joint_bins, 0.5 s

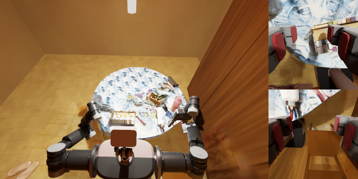R joints -34 73 -115 117 72 -146 -112, 340 -415 169, 1 3 -100, 1 -100 -3, 106. L joints -136 -106 140 -111 -14 134 -52, 475 221 164, 39 -7 -92, -21 -98 -2, 79. Camera -126 -46 1246, 63 1 -77, 2 -100 0

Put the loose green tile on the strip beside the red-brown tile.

128 128 128 128 128 128 128 255 113 176 61 97 69 147 183 189
